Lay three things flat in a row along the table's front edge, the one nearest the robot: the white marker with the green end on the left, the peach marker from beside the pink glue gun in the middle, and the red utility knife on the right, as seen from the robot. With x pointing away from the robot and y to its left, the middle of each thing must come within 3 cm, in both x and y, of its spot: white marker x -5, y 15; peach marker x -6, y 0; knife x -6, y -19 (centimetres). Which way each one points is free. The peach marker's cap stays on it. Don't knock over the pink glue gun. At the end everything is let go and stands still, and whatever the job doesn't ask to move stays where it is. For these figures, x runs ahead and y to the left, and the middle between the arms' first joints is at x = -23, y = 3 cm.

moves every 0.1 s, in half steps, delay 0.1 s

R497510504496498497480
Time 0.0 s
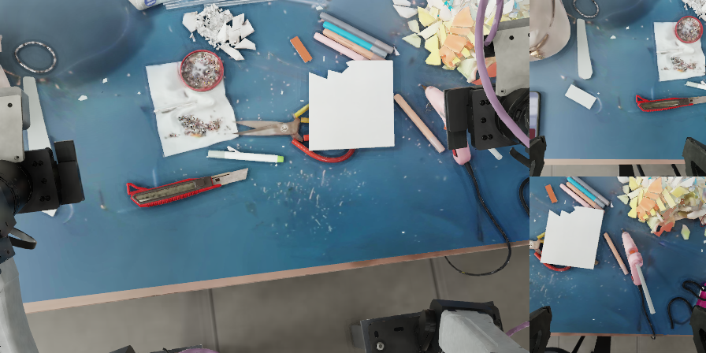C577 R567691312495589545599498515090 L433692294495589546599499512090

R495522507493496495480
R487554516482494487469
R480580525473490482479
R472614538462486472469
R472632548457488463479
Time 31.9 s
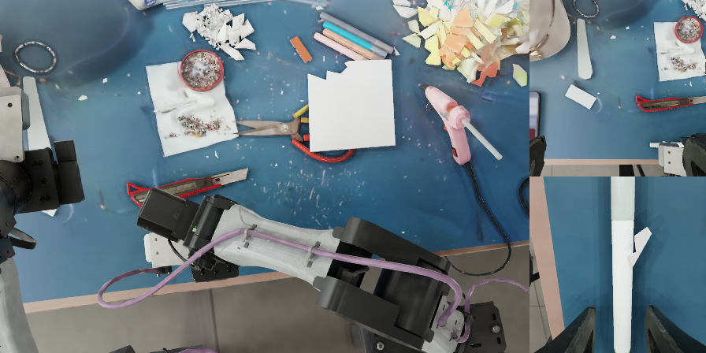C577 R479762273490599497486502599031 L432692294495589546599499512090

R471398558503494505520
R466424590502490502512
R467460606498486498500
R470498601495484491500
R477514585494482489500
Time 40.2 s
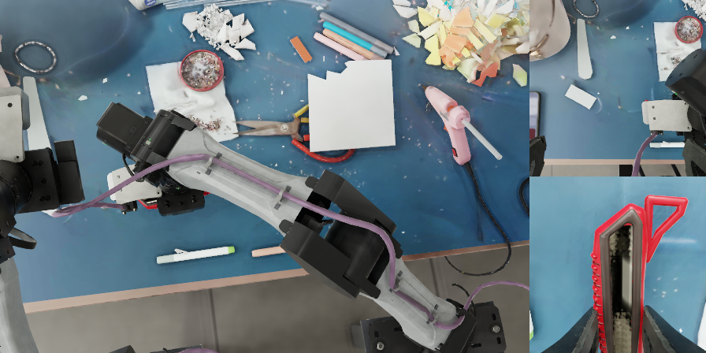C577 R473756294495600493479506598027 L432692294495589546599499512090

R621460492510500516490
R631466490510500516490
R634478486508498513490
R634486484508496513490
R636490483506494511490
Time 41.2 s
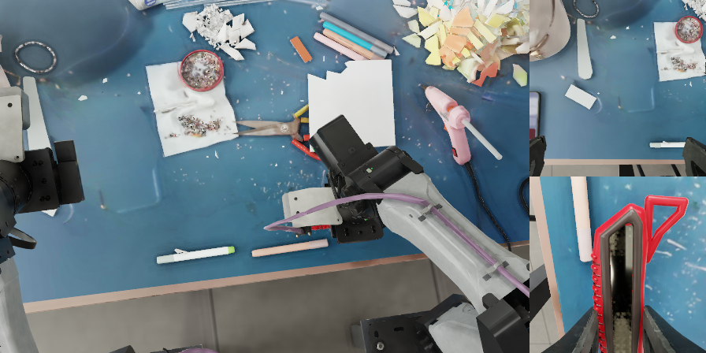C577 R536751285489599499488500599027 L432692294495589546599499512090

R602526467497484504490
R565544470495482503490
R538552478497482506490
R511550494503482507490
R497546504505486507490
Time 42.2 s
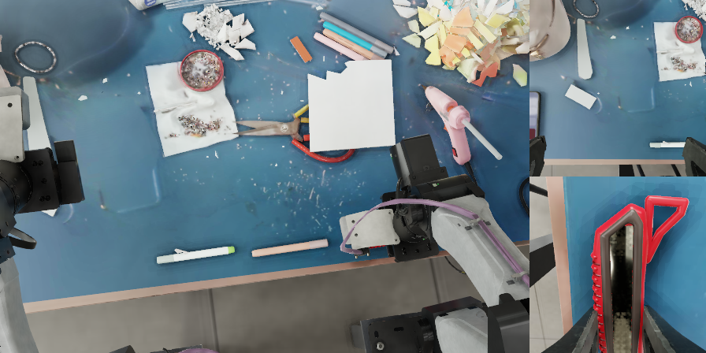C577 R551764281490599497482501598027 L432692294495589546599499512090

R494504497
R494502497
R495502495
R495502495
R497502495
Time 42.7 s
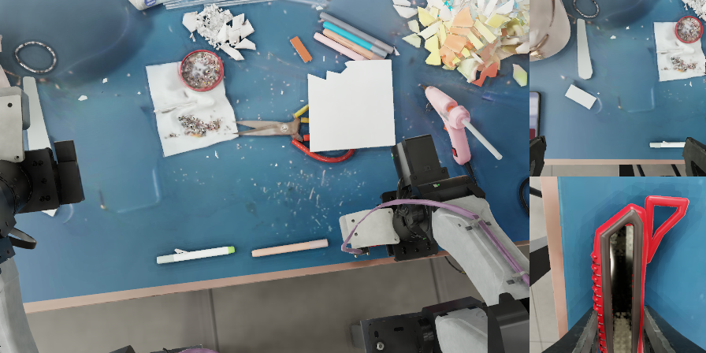C577 R551764281488599497482501598026 L432692294495589546599499512090

hold
hold
hold
hold
R500500500500500498522
R500500500500500498522
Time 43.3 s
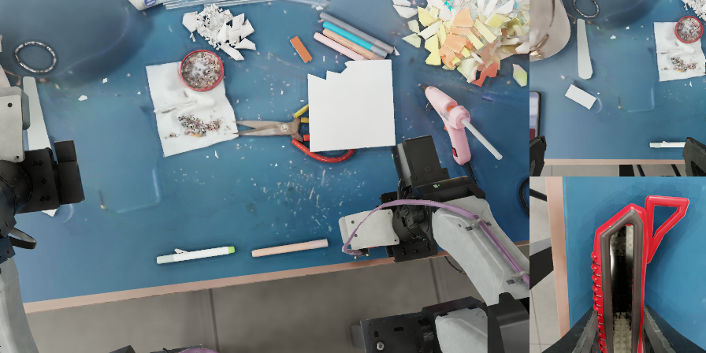C577 R551764280487599497481501598028 L432692294495589546599499512090

R500490500500500500519
R500480500
R500452500
R500422502
R499392506
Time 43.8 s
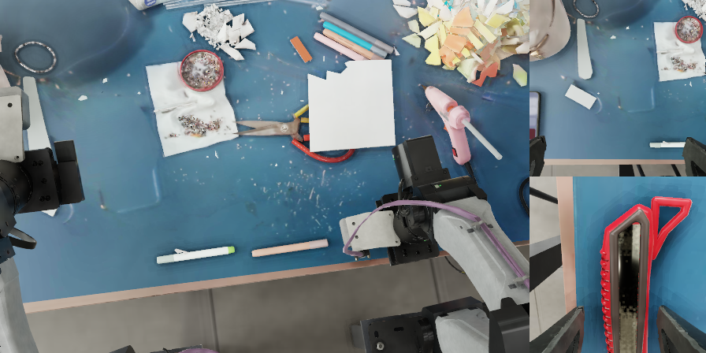C577 R551760281487599497481500598047 L432692294495589546599499512090

R500378498
R502390486492500497500
R506404477490500496500
R506432473488500496500
R506450475490500496500
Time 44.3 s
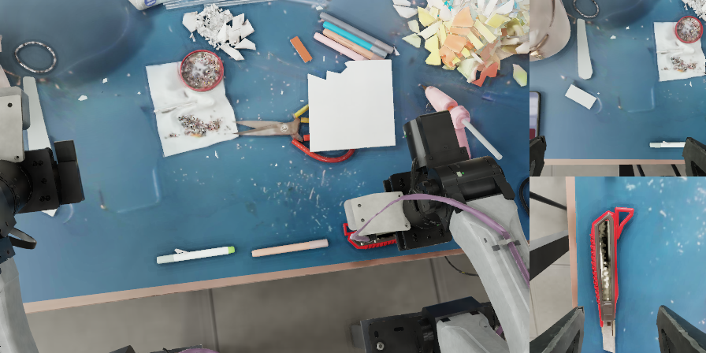C577 R550741283486599500481498598047 L432692294495589546599499512090

R505470481492500497500
R502480488
R501484494
R500484498
R502484500
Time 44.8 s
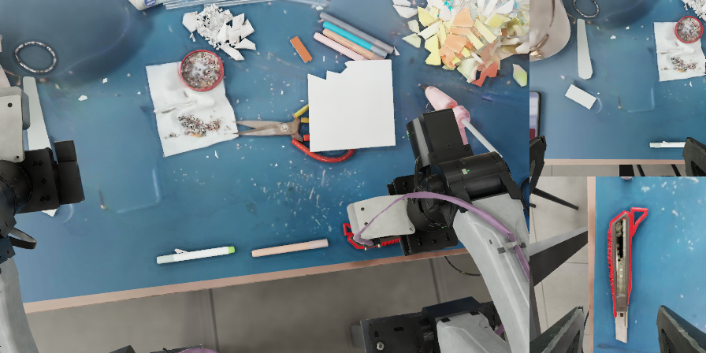C577 R551739280487599495481502598047 L432692294495589546599499512090

R500484502
R500488502
R502492502
hold
hold
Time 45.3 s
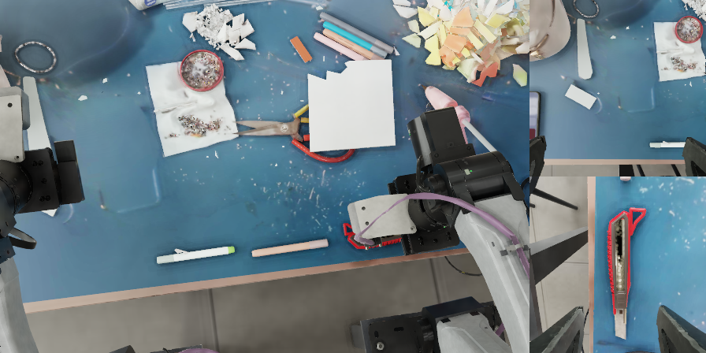C577 R550737281487599496481501598047 L432692294495589546599499512090

hold
hold
hold
hold
hold
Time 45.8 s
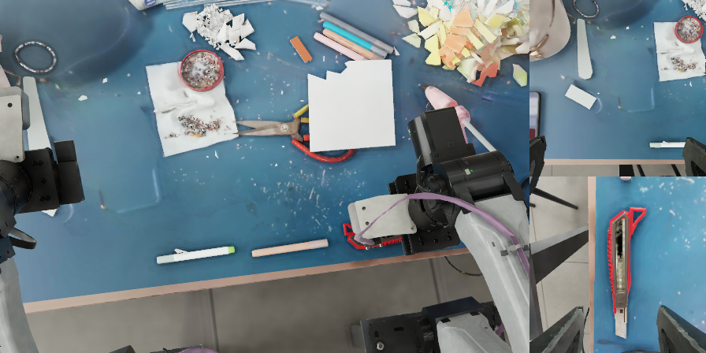C577 R551737281487599496481501598047 L432692294495589546599499512090

hold
hold
hold
hold
hold
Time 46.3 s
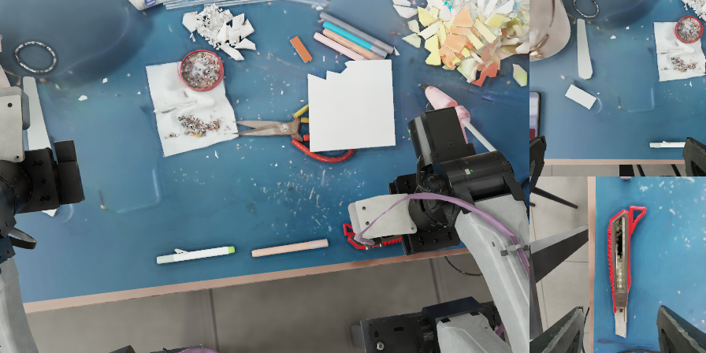C577 R551737281488599496481501598047 L432692294495589546599499512090

hold
hold
hold
hold
hold
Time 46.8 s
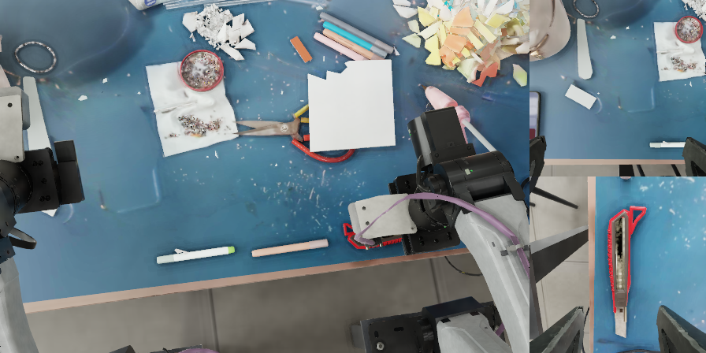C577 R551737281488599496481501598047 L432692294495589546599499512090

done
